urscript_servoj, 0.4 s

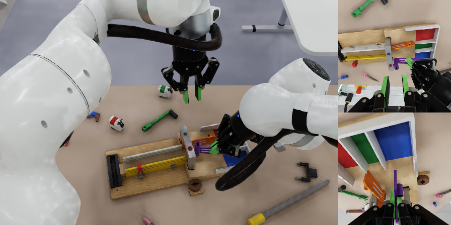R joints -89 3 118 -134 40 142 92, 453 -82 83, 0 50 -87, -100 0 0, 4. L joints -42 30 10 -60 -15 83 -45, 516 -17 230, -22 -9 -97, 25 -97 3, 27. Camera -13 47 836, 62 -1 -79, -2 -100 0
servoj([-1.5550, 0.0501, 2.0595, -2.3412, 0.6901, 2.4803, 1.5981]) # right
rq_move(242) # right
servoj([-0.7289, 0.5257, 0.1808, -1.0449, -0.2671, 1.4409, -0.7820]) # left
rq_move(176) # left

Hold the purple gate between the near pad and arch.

servoj([-1.5448, -0.0666, 2.0445, -2.3338, 0.8866, 2.4587, 1.4453]) # right
rq_move(254) # right
servoj([-0.6866, 0.6431, 0.1705, -0.8377, -0.3212, 1.3004, -0.8527]) # left
rq_move(177) # left
